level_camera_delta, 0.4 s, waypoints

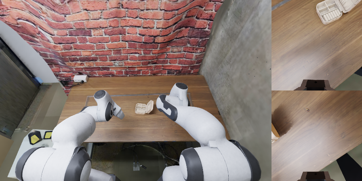R 209 890 493, -13 99 -6, 80 7 -59, 0. L -184 905 501, 14 98 10, 80 -5 -59, 0. Camera 1140, -2 79 62, 100 3 0

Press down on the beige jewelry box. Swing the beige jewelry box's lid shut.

R481552574489558510500 L567574582508557491500
